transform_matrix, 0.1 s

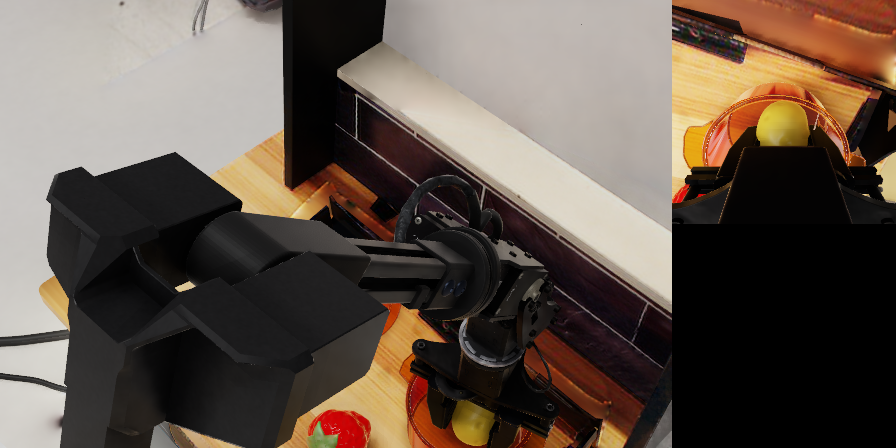R 314 0 23, 1 -1 -100, 21 -98 1, 33. Camera 18 -148 610, 47 44 -77, 68 -73 0
matrix: 0.977 0.213 0.010 0.314 0.213 -0.977 -0.008 0.000 0.008 0.010 -1.000 0.023; gripper: 0.033

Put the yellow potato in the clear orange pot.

gripper: 0.025
